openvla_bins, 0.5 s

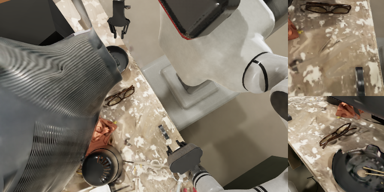R -106 -256 838, -7 81 58, -100 -10 2, 23. L 113 189 745, -24 -23 94, 86 -51 9, 33. Camera 849, 0 -19 -98

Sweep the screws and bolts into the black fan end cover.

done
